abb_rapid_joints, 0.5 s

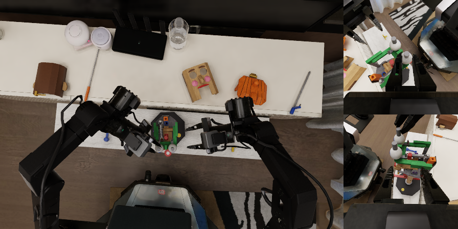R joints 17 106 -92 44 57 -84, 347 -90 203, -24 91 -35, 97 25 -1, 45. L joints -35 117 -122 68 -43 92, 310 11 215, -42 -74 -52, -85 53 -6, 19. Camera 384 -34 870, 5 1 -100, 8 -100 -1
T_ROB_R: MoveAbsJ [17.4,106.2,-91.6,44.2,57.4,-84.4], vmax, fine, tool0;
T_ROB_R: g_MoveTo 44.9;
T_ROB_L: MoveAbsJ [-34.7,117.2,-121.8,68.5,-42.8,91.7], vmax, fine, tool0;
T_ROB_L: g_MoveTo 19.3;

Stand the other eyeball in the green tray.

T_ROB_R: g_MoveTo 45.8;
T_ROB_L: MoveAbsJ [-34.4,109.1,-115.7,61.4,-37.7,80.8], vmax, fine, tool0;
T_ROB_L: g_MoveTo 18.8;
